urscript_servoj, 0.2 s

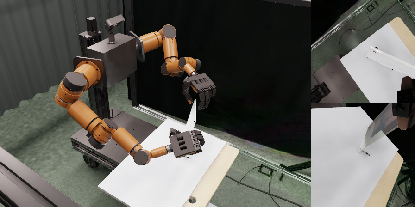R joints 152 -73 -15 -4 -105 -61 69, 685 -192 223, -12 70 -70, -99 -17 -1, 61, tips -96 -72 151, -111 -134 154, -87 -153 152, -37 -90 43, -19 -109 34. L joints -136 -111 -106 81 -1 -43 -156, 602 -9 350, -15 -15 -98, 98 10 -16, 56, tips -96 73 150, -107 131 154, -83 148 151, -37 91 43, -18 109 35. Camera 1210 -1358 1351, -46 68 -56, 83 56 0
servoj([2.6475, -1.2764, -0.2568, -0.0626, -1.8357, -1.0590, 1.1975]) # right
rq_move(151) # right
set_thumb([-0.096, -0.072, 0.151]) # right
set_index([-0.111, -0.134, 0.154]) # right
set_middle([-0.087, -0.153, 0.152]) # right
set_ring([-0.037, -0.090, 0.043]) # right
set_little([-0.019, -0.109, 0.034]) # right
servoj([-2.3662, -1.9419, -1.8567, 1.4196, -0.0189, -0.7495, -2.7305]) # left
rq_move(160) # left
set_thumb([-0.096, 0.073, 0.150]) # left
set_index([-0.107, 0.131, 0.154]) # left
set_middle([-0.083, 0.148, 0.151]) # left
set_ring([-0.037, 0.091, 0.043]) # left
set_little([-0.018, 0.109, 0.035]) # left

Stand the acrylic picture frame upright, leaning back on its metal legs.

servoj([2.6414, -1.2869, -0.3059, -0.1115, -1.8061, -1.0637, 1.2367]) # right
rq_move(153) # right
set_thumb([-0.096, -0.072, 0.150]) # right
set_index([-0.111, -0.135, 0.154]) # right
set_little([-0.019, -0.110, 0.034]) # right
servoj([-2.3709, -1.9424, -1.8592, 1.4237, -0.0165, -0.7577, -2.7307]) # left
rq_move(162) # left
set_thumb([-0.096, 0.074, 0.149]) # left
set_middle([-0.084, 0.149, 0.151]) # left
